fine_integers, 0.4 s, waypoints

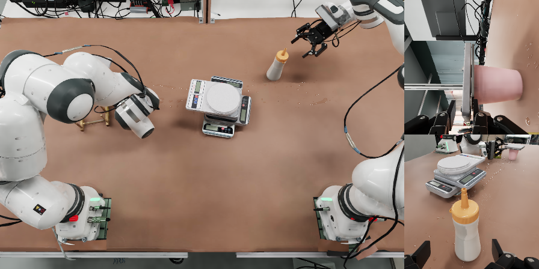R 660 -397 152, -37 76 -53, 90 44 0, 84. L 542 488 99, 76 65 0, -1 0 -100, 26. Camera -90 33 1036, 36 0 -93, 0 -100 0
65968,-39696,15174,-11687,-18704,-6402,8447,54243,48814,9855,-14629,6809,-6720,2639

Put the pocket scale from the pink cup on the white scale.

65947,-39711,15173,-11698,-18708,-6400,8427,54243,48814,9855,-14631,6794,-6742,0
